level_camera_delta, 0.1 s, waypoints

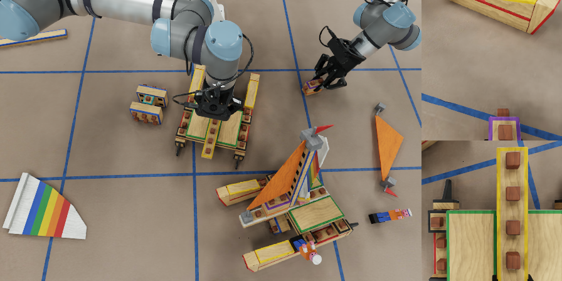R 53 721 413, 2 100 0, -98 2 21, 32. L 409 783 575, -47 86 -17, -32 1 95, 32. Camera 816, 4 91 41, 100 -5 0

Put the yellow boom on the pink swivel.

R500498500500500500468 L500500500500501500468
